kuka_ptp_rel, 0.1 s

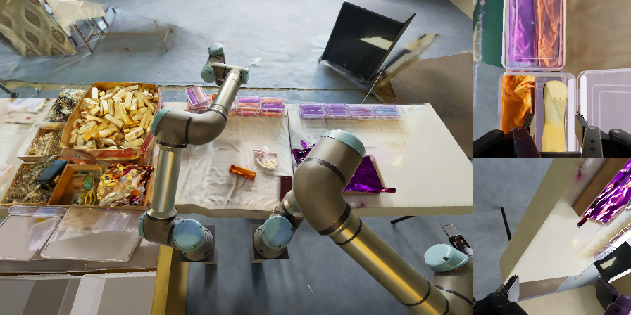R joints -42 -90 105 -101 -39 -65, -56 -745 313, 62 -48 -62, 78 50 39, 87. L joints 73 -41 46 -98 -97 -103, 814 31 140, -1 -11 -99, -100 5 1, 51. Camera -161 1 1050, 51 -3 -86, -3 -100 1

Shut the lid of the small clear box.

L: PTP_REL {A1 0.00, A2 -0.07, A3 -0.67, A4 0.74, A5 0.00, A6 0.00}
L: GRIP(51.2)
